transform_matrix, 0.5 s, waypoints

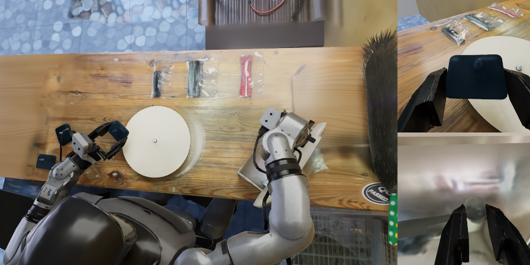R 341 -243 18, 11 -24 -97, 97 -21 16, 21. L 166 216 67, 89 -34 -32, -34 -94 5, 59. Camera 221 -146 708, 5 22 -97, 39 -90 -19
right matrix: 0.239 0.965 0.106 0.341 0.948 -0.208 -0.239 -0.243 -0.208 0.158 -0.965 0.018; gripper: 0.021
left matrix: 0.314 -0.341 0.886 0.166 -0.063 -0.939 -0.339 0.216 0.947 0.051 -0.317 0.067; gripper: 0.059

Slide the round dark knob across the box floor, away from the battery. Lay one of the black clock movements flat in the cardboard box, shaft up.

right matrix: 0.239 0.966 0.101 0.341 0.948 -0.210 -0.240 -0.243 -0.210 0.153 -0.966 0.017; gripper: 0.013
left matrix: 0.215 -0.453 0.865 0.184 -0.051 -0.890 -0.453 0.184 0.975 0.053 -0.215 0.072; gripper: 0.044
